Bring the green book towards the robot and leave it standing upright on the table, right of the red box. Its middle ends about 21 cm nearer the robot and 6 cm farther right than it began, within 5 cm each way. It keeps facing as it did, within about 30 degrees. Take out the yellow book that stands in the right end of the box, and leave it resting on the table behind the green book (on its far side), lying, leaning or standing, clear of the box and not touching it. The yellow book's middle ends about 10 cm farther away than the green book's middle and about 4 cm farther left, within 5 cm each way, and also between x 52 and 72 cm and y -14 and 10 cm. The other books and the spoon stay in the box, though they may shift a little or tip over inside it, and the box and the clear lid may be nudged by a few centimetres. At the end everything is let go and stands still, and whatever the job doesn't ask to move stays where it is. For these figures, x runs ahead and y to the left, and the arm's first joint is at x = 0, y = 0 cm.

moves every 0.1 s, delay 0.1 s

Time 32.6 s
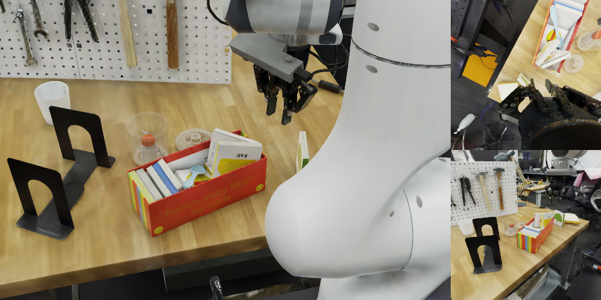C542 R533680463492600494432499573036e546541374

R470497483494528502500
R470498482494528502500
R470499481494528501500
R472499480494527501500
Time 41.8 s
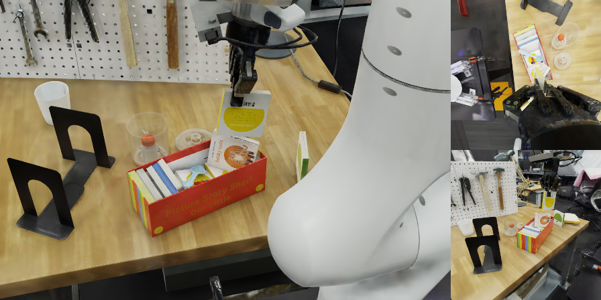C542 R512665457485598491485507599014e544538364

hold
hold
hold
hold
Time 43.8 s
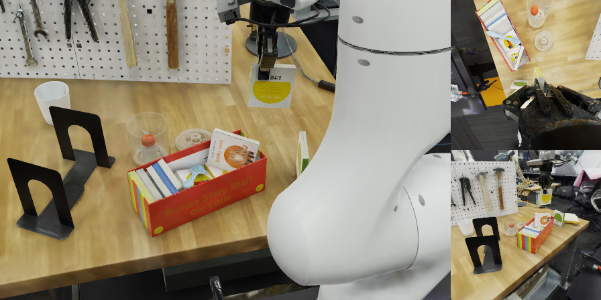C542 R527669484495600497497503600014e541545382

R505553527502505496490
R502555522503504497490
R500554518503503497490
R499551516503502498490
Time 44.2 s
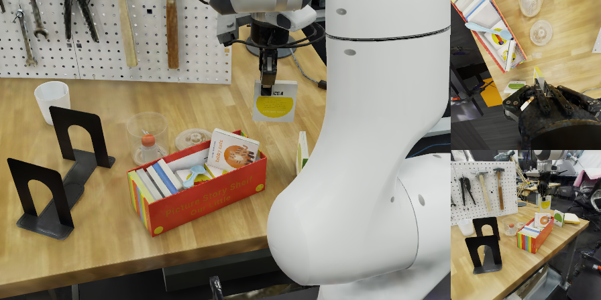C542 R529683488499600498502503600014e539551390

R498546515
R498540514
R498534514
R497528514
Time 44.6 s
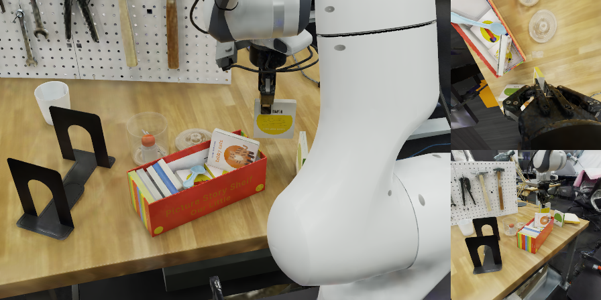C542 R530695488501600498503502600014e537557396

R496521513
R496518513
R495517512
R495518512
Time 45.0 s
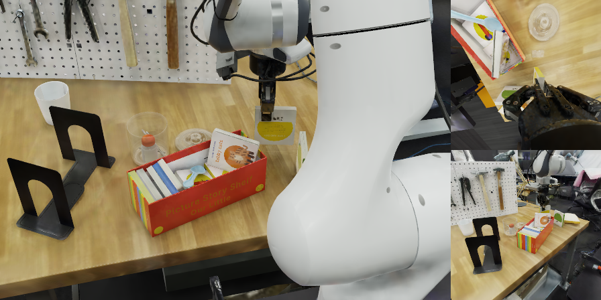C542 R530699489502600498503502600014e536559399

R495519512
R495520511
R494520511
R494516511
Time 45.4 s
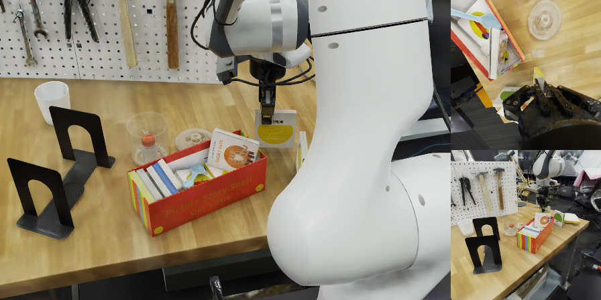C542 R530701489502600498503502600014e536560400

R494513511
R494511511502501503490
R494509511502501503490
R494509511502501503490
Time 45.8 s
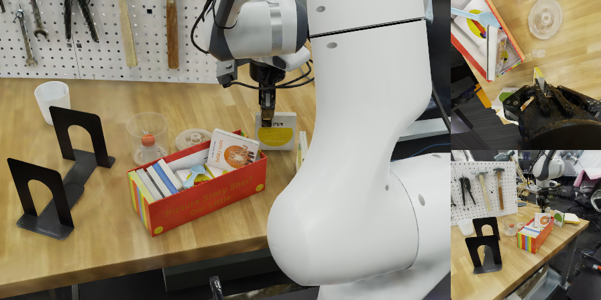C542 R530703489502600498503501600014e536561401

R495509509
R497507507
R500504504
R501503501
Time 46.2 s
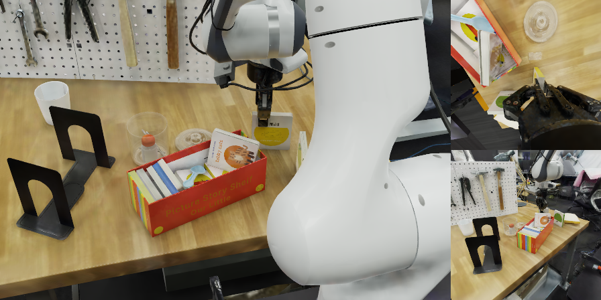C542 R529704492500600500505500600014e536563402

R501503500
R501503499
R501503499
R501503499
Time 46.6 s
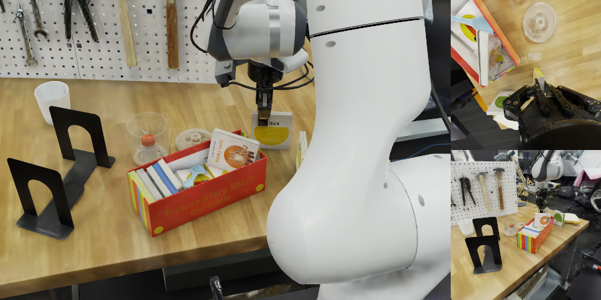C542 R529704492499600500504500600014e536563402

R501503499
R501503499
R501502499
R501502499
R501502499
R501502499499500499536
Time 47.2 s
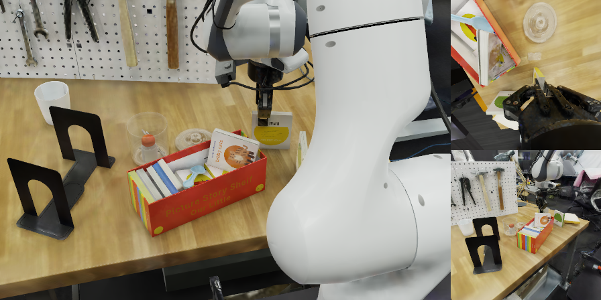C542 R529704492499600500504500600014e536563402

R501502499499500499536
R501502499499500499536
R500499500500500500526
R500494502501500500517
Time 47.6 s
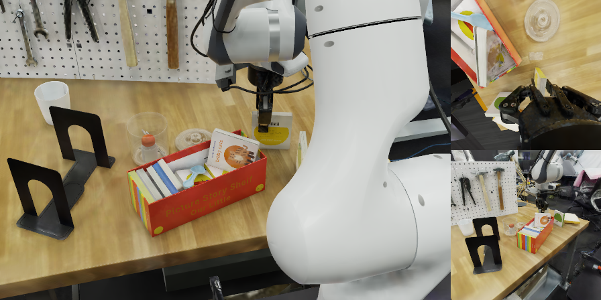C542 R529707491500600499504501600038e536564403

R500491501501500500508
R500492500
R500493498
R500494497
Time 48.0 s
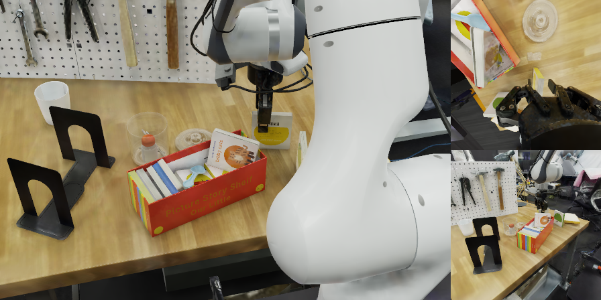C542 R529706492500600500503500600050e536564403

R501496496
R501497495
R501499494
R501500494
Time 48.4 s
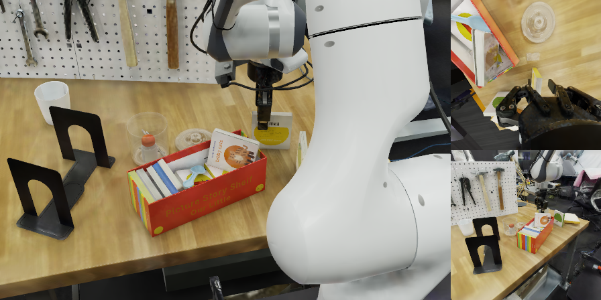C542 R528705493499600501503499600050e536564403

R501489495
R501478496
R500458497
R500442497
